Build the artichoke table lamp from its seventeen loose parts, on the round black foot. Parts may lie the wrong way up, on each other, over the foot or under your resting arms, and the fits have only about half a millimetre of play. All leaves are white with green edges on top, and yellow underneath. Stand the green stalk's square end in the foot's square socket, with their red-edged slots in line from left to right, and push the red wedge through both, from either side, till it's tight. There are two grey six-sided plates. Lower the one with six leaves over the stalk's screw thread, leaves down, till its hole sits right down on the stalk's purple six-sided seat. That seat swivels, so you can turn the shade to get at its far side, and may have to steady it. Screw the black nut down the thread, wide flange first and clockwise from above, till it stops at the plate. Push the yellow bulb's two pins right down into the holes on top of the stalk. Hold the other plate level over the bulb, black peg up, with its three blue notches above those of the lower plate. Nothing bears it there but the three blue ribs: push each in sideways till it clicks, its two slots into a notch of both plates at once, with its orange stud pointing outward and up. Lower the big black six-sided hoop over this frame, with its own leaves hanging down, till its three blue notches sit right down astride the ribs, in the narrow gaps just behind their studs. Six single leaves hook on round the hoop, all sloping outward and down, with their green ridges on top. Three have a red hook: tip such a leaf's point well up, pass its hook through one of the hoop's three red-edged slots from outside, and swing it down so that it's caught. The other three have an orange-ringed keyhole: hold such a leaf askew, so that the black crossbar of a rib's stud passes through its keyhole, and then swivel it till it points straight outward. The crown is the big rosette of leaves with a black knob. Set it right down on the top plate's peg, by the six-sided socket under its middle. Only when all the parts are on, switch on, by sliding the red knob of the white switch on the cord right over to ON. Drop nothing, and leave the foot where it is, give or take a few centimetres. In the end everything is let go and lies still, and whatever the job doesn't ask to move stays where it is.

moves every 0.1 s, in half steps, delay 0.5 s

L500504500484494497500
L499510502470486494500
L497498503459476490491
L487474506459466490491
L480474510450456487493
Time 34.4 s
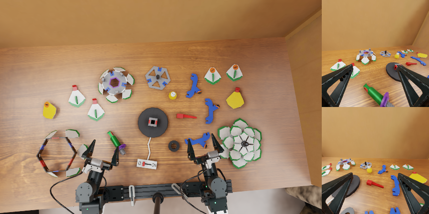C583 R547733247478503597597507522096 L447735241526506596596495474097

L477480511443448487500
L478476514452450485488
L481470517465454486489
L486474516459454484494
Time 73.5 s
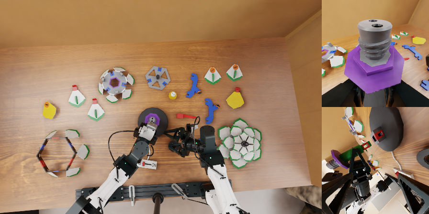C583 R512749244412543520525578442096 L495748266537541583591500460030

L498476512508496496490
L498476512508496496490
L498478512508496496490
L498476512508496496490
L496482511505496498490
L496482511504496499490
L497482509504496499490
L497482509505496498490
L496480511505496498490
L496482511505496498490
L497482509505496498490
L497480509505496498490
L497482509505496498490
L496482511505496498490
L496482511505496498490
L500476513506496500490
L503468516508498501490
L505478521503496510490
L507484523497496516490
L511482529496496518490
L513474534500496519490
L515466537507496511490
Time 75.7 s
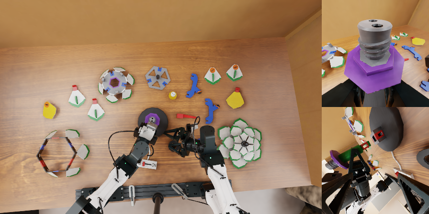C583 R512749244412543520525578442096 L495748266537541584592500460030

L515462535511496504490
L506476525511494500490
L500486519509492499490
L499488516507494498490
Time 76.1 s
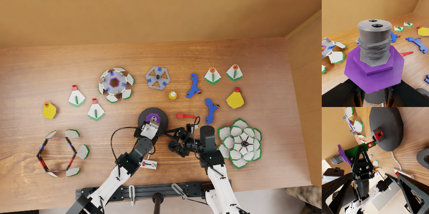C583 R512749244412543520525578442096 L495753266532552579591506459030

L497492514506494500490
L497498514506494500490
L500500513508496496490
L500502511506496496490
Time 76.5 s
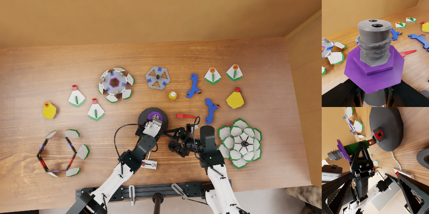C583 R512749244412543520525578442096 L496754268530554578591509459030

L494496511510496491490
L490490511511494487490
L485488512512494483490
L489488513511496487490
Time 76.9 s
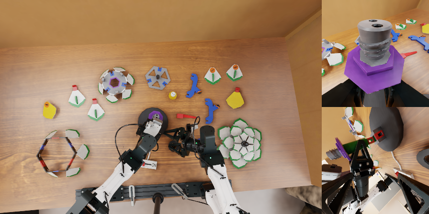C583 R512749244412543520525578442096 L497755269530552580591509460030

L489492513512496485490
L487496512512496483490
L489496513508496488490
L492496516505496493490
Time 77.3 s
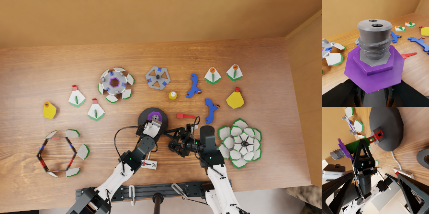C583 R512749244412543520525578442096 L497756268532547582592506461030

L492488516504496495490
L492484516504496495490
L492484516504496495490
L493484514504496495490
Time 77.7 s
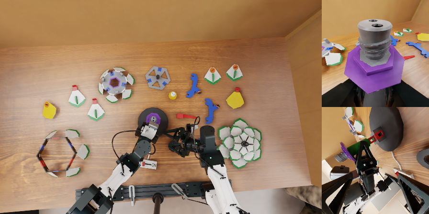C583 R512749244412543520525578442096 L496756268535540585592502461030

L492484516503496497490
L493484514503496497490
L495484515505496498490
L494484517505496498490
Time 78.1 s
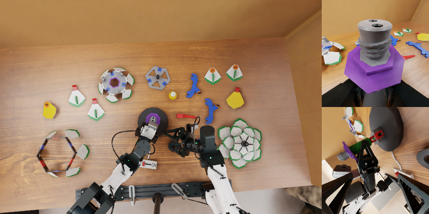C583 R512749244412543520525578442096 L496757268535540585592501461030

L492484516505496498490
L495484515503496497490
L493484514503496497490
L494484517505496498490
L494484517505496498490
L493484514505496498490
L493484514505496498490
L495484515505496498490
L495484515506496496490
L495484515505496498490
L495484515503496497490
L495482515503496497490
L495482515503496497490
L495482515506496496490
L495482515506496496490
L492492516506496496509
L490500518506496496500
L490500518505496498500
L488506517
L488512517503496499500
L488516515
L488522515
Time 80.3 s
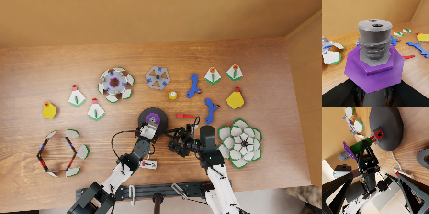C583 R512749244412543520525578442096 L496757268535539585592501461030

L487526512
L485532512497496501500
L486530510
L485530507494496504500
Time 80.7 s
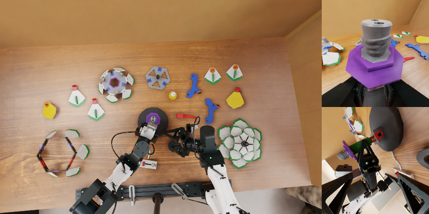C583 R512749244412543520525578442096 L496757268536535586592499461030

L485526506492496504500
L485526506492496504500
L485526506492496504500
L485526506492496504500
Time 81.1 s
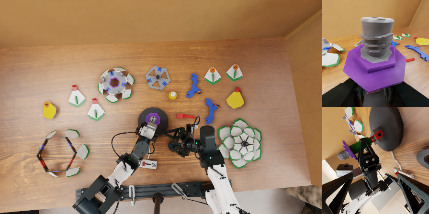C583 R512749244412543520525578442096 L496758269537532587592499461030

L485526506492496504500
L485526506492498504500
L485504512499496504514
L485482520508494503495
L490482518511494500495
L492486516514494496495
L488494517514492496495
L487504514511492500495
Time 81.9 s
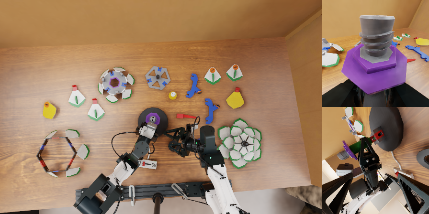C583 R512749244412543520525578442096 L496759269537534587592499462036

L485512512508492501495
L485520512508492503514
L487522514504492506495
L490514516502492507495
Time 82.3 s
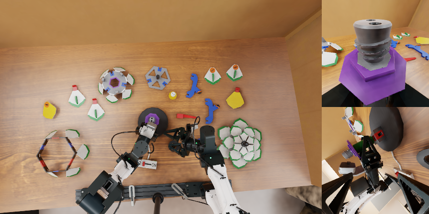C583 R512749244412543520525578442096 L496760270538530587592498460030

L493490514506494502495
L491490514506492502495
L488492511505492504495
L485492507505492504495
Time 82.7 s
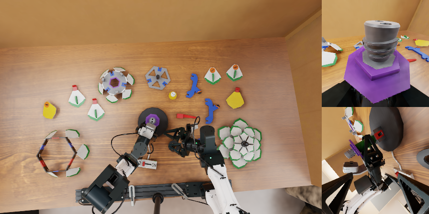C583 R512749244412543520525578442096 L496763270539527588592497461034

L480492508505492504514
L478492509505492504495
L482492511505492504495
L489490513505492504495
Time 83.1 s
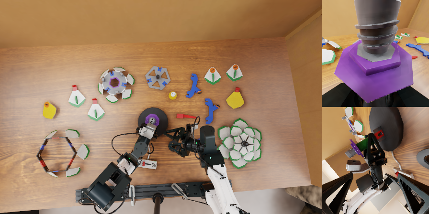C583 R512749244412543520525578442096 L496764269539528588592497460030

L487492514505490504495
L484490516505490504495
L484490516505490504495
L487490514505490504514
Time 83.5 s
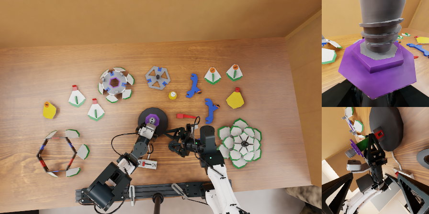C583 R512749244412543520525578442096 L496764269539528588592497460030

L485492514505490504495
L487492514505492504495
L489492513506494502495
L487492514505492504495
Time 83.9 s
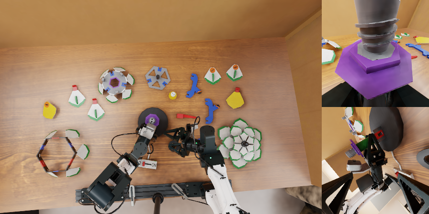C583 R512749244412543520525578442096 L496764269539528588592497460030

L485492514503492503495
L485492514503492503495
L485492514505492504514
L487492514505492504495
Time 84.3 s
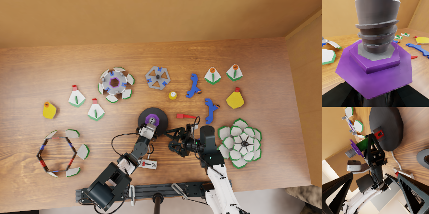C583 R512749244412543520525578442096 L496764269539528588592498460030

L487492514503492503495
L489492513503492503495
L485492514503492503495
L485492514505492504495
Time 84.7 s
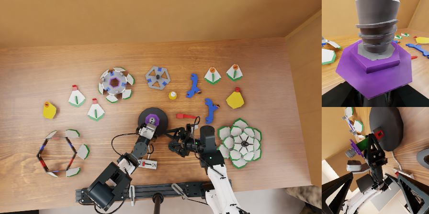C583 R512749244412543520525578442096 L496764269539527588592498460032

L487492514505492504495
L485492514503492503514
L485492514503492503495
L487492514503492503495
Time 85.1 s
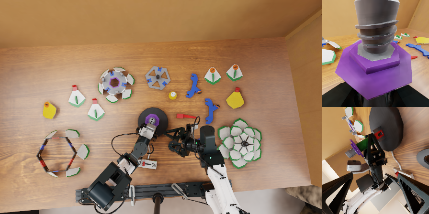C583 R512749244412543520525578442096 L496764269539527588592498460030

L489490513506492502495
L485490514505490504495
L485490514505490504495
L485490514505490504495
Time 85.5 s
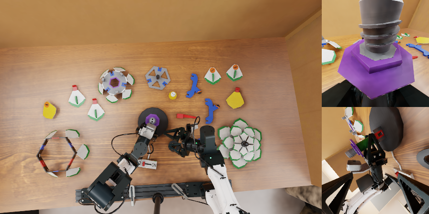C583 R512749244412543520525578442096 L496764269539528588592498460034

L485490514505490504514
L485490514506490502495
L487490514506492502495
L489490513504494501495
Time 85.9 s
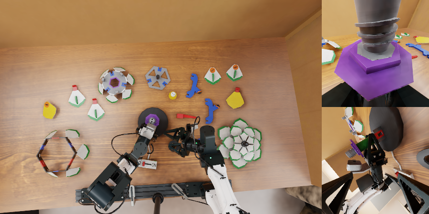C583 R512749244412543520525578442096 L496764269539528588592498460030

L485492514503492503495
L485492514503492503495
R511502506515494494500 L494496506502496501509
R521504512528488486500 L502500501500500500509
